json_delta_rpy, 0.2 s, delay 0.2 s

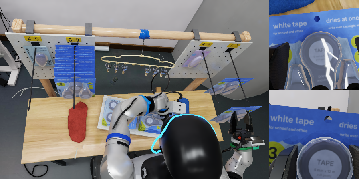R 190 -338 325, 86 10 50, 5 -99 10, 46. L 239 -134 118, -14 -52 -84, -97 22 2, 63. Camera -5 194 939, 41 -19 -89, -4 -98 19

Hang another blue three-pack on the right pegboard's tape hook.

{"right": {"position": {"x": -0.2, "y": -0.4, "z": 0.2}, "grip": 0.35}, "left": {"position": {"x": 0.6, "y": -0.2, "z": 0.2}, "grip": 0.80}}
